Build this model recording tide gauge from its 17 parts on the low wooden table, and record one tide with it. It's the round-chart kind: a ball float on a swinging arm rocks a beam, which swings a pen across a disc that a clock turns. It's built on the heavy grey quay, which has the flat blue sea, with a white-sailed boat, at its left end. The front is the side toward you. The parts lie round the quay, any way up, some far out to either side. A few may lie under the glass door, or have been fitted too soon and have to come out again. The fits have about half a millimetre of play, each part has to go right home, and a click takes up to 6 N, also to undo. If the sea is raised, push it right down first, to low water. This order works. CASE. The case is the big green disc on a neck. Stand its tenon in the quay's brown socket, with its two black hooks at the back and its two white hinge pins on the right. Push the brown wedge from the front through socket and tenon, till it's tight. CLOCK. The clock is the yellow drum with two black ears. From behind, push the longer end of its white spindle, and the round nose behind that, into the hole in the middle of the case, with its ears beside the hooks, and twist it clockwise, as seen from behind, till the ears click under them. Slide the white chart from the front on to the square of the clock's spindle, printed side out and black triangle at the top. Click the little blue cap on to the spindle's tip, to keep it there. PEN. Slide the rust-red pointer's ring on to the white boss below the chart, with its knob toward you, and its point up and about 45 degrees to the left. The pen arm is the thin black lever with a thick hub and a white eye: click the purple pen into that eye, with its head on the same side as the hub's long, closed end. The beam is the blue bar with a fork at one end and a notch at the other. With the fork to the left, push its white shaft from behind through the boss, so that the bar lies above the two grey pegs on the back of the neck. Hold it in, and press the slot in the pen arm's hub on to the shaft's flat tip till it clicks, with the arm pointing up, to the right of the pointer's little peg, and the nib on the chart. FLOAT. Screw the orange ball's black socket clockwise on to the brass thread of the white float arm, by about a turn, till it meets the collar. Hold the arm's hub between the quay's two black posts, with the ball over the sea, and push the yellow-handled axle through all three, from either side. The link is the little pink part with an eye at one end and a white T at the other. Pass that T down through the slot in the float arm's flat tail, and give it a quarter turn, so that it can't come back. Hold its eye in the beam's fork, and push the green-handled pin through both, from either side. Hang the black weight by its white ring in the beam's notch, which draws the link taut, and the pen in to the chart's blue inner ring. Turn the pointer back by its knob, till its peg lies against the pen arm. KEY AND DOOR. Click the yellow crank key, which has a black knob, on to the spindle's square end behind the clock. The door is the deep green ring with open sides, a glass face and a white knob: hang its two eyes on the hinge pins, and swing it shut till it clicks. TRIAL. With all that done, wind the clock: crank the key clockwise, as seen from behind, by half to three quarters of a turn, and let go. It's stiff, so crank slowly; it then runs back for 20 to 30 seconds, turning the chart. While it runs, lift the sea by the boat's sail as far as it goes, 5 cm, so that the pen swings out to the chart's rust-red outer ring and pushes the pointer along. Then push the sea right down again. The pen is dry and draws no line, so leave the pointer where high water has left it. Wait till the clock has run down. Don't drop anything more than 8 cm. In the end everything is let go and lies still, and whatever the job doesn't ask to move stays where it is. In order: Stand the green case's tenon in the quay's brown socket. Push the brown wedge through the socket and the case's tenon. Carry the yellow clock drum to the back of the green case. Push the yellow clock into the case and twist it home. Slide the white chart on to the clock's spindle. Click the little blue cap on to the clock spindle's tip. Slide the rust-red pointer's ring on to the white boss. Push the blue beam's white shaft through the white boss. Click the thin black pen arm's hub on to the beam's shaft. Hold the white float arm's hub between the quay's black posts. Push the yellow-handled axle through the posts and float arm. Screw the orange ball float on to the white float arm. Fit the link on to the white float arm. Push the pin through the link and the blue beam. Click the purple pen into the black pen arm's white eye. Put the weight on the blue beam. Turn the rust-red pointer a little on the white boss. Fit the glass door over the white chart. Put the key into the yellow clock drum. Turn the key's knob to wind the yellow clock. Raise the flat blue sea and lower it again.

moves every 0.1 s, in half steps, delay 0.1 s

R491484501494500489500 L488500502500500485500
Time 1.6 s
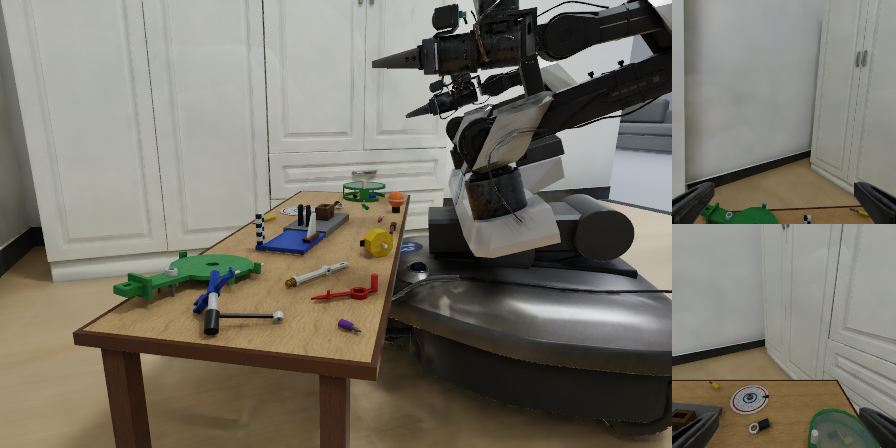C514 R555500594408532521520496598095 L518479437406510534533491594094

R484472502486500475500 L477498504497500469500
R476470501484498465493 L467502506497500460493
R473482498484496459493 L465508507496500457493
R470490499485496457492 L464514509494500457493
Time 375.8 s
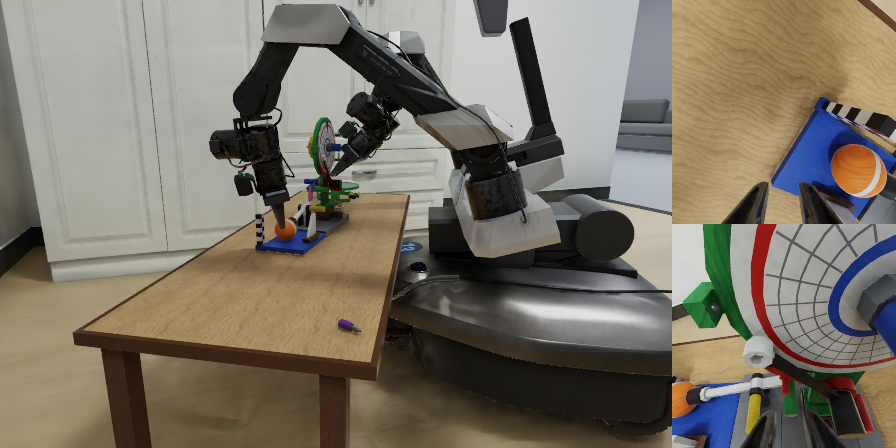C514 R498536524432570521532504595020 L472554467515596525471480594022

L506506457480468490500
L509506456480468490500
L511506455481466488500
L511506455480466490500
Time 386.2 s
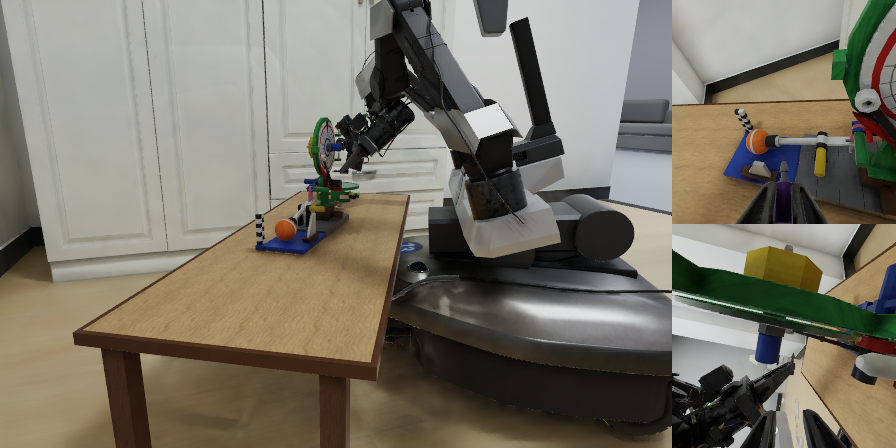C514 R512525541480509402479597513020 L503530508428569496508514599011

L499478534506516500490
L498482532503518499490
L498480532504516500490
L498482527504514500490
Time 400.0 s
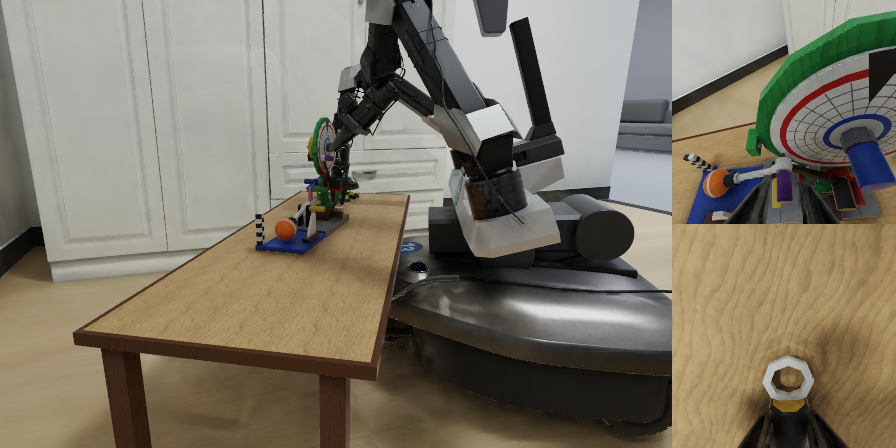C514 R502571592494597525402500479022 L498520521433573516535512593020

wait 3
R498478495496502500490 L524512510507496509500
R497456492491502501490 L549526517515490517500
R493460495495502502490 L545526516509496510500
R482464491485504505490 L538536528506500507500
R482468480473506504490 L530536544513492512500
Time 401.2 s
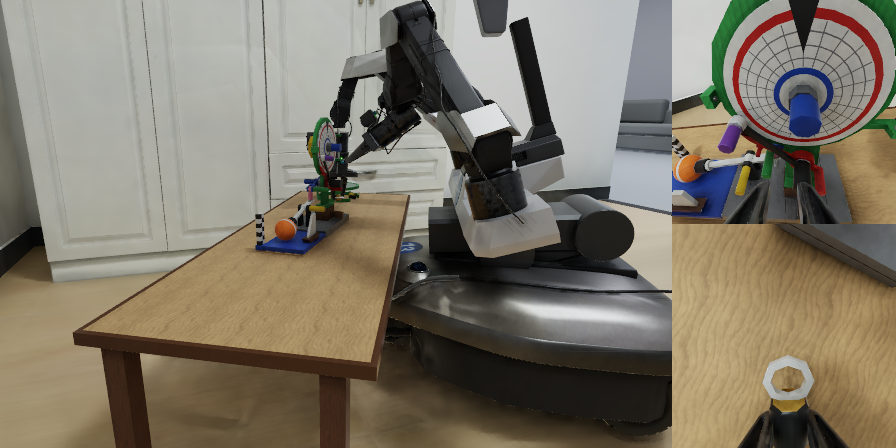C514 R502564585498600501401498483022 L507528531422560518525504597020

R486480488478508502490 L509550549502498505500
R486480481471508502490 L504548555504498506500
R487482488478506502490 L504542549502498505500
R487482488478506502490 L503548546500498504500
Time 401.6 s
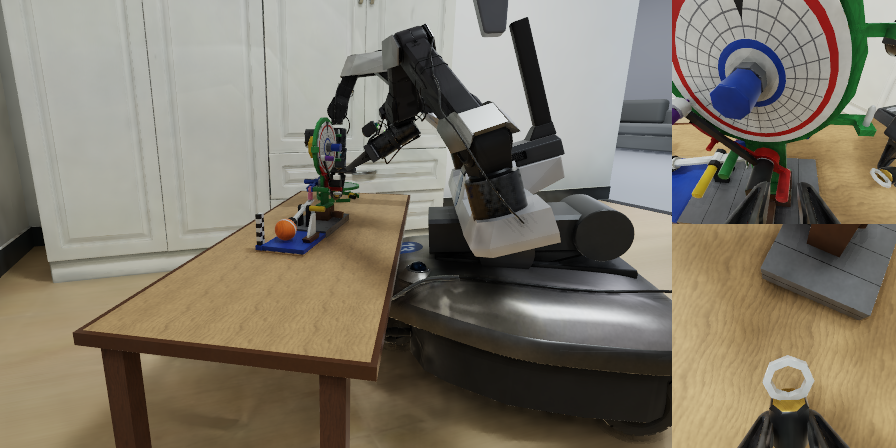C514 R501561581498598482401496488022 L508534541419556518522500597020

R488480482471506502490 L497550555502496505500
R488482487478506502490 L497546546502496505500
R488484487476506501490 L501534520
R488482476466508499490 L499520502
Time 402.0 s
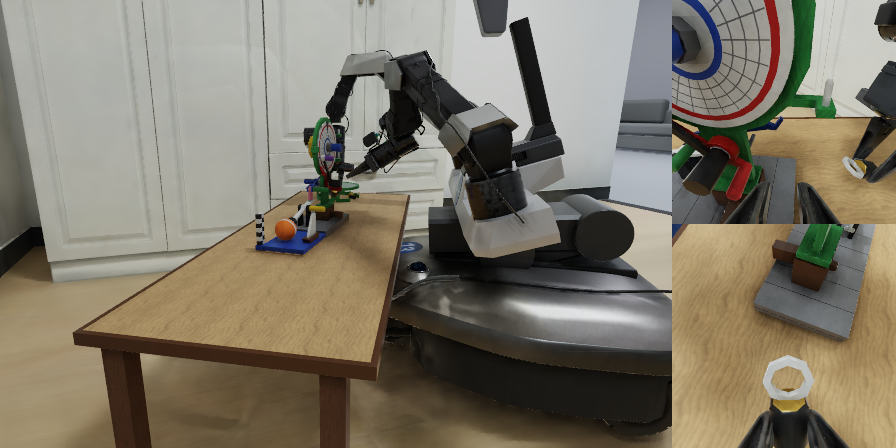C514 R499558577497594465400494492022 L508541550417553518521499598020

R487480473461508500490 L496506500
R488482476462508498490 L494498500
R490482477462508498490 L494498500
R488482476463508500490 L494500500
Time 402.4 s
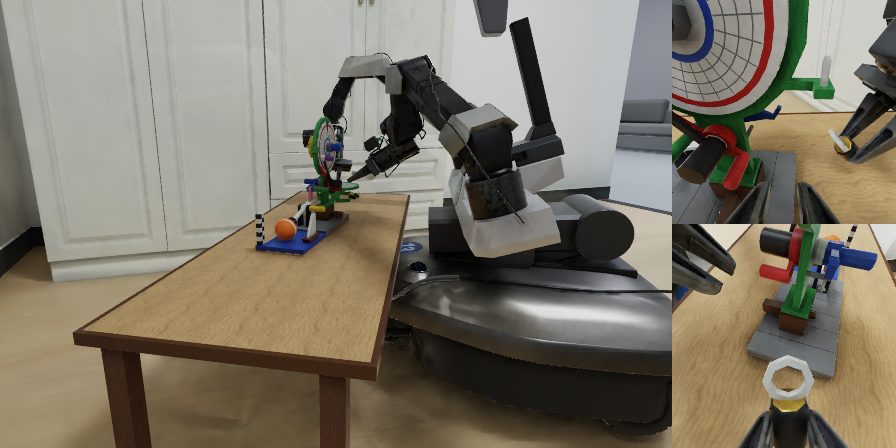C514 R498553570495580440400494499022 L509543550417553518521500598020

R489482474464508499490 L494500500
R489482474462508498490
R487482473461508500490
R487484473461508500490
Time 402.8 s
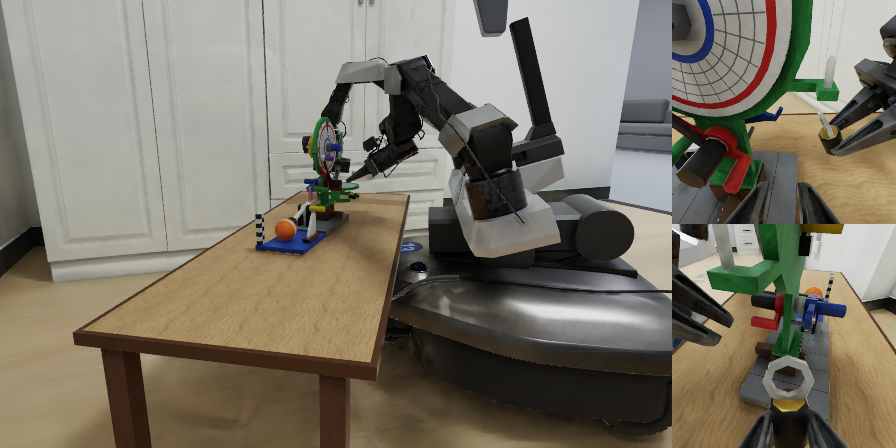C514 R496549564492561421400495506022 L508543550417553517520500598020

R488486471462508498490
R490488472466508499490
R494494483478504500490
R500494485484502498490
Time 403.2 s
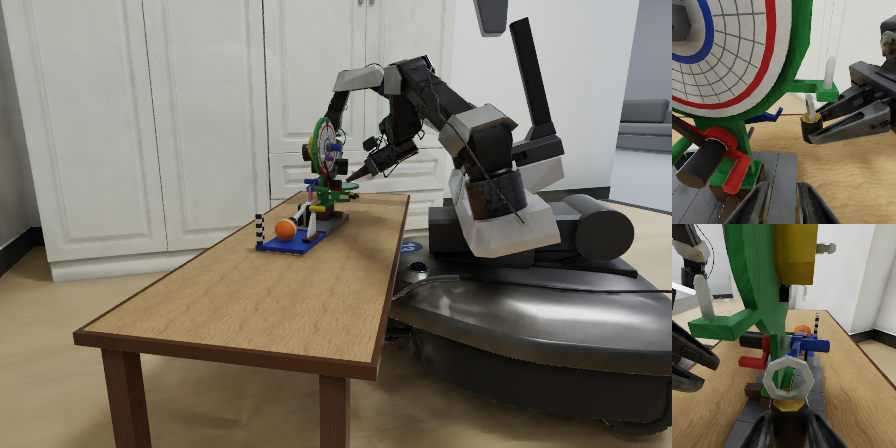C514 R493545559488539409401498512022 L508543550417553517520500598020

R497492481484502498490
R497492481483502500490
R500496485487500501490
R499502487493500501490
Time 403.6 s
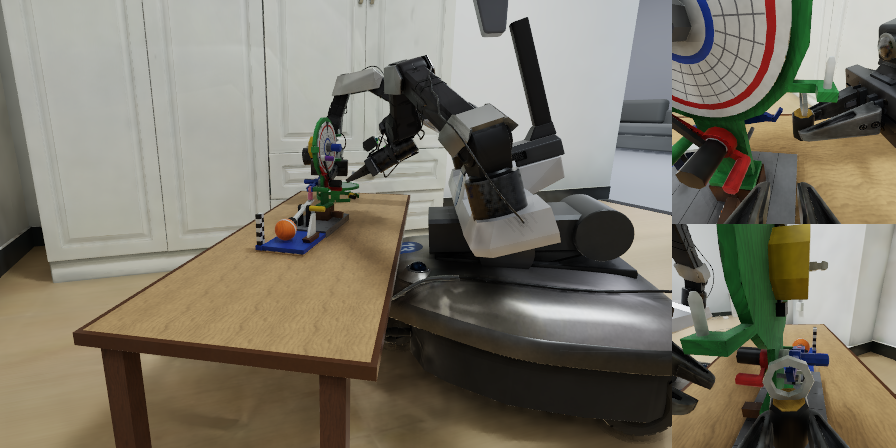C514 R493544556487529405401500514022 L508543550417553517520500598020

R496504483496500500490
R497502481494500500490
R498502484
R500500489
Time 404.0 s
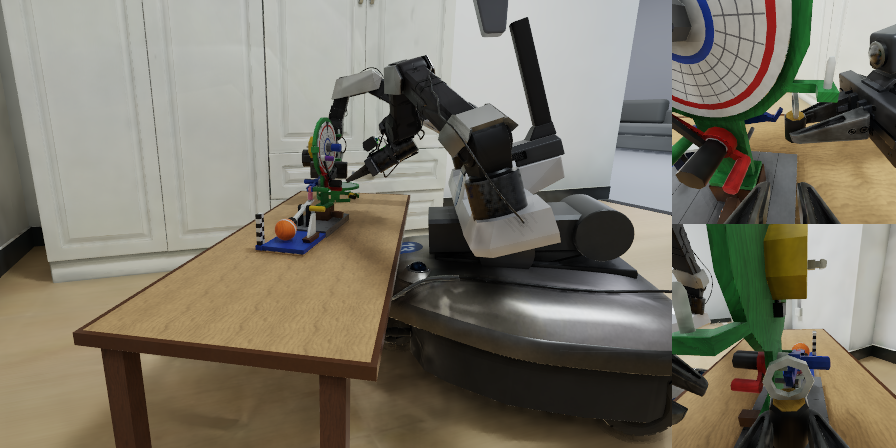C514 R492545554486526404401501515022 L508543550417553517520500598020

R500498494
R499496497
R497496497
R497496497
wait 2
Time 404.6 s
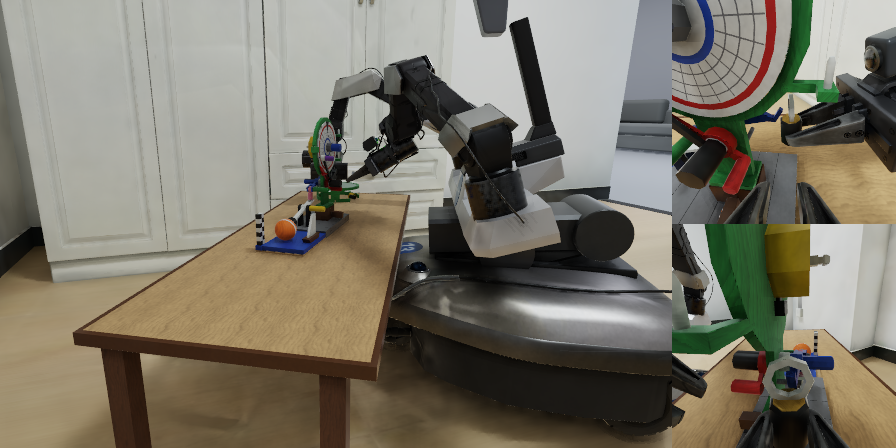C514 R493545553486525404401502515022 L508543550417553517520500598020

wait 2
R498502495
R496506490
R495512485
R499516482
